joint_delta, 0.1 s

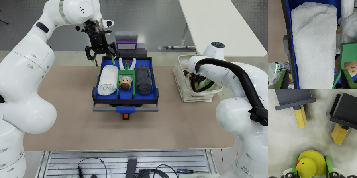R joints 20 22 -26 -110 11 128 -29, 614 -451 20, 0 0 -100, 33 -94 0, 41. L joints -11 33 -14 -50 -12 66 -29, 546 118 290, -37 -17 -91, 5 -99 16, 82. Camera 0 2 897, 55 -3 -83, -2 -100 3

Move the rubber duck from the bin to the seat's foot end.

R501494499505496490503460 L500500500500500500500499
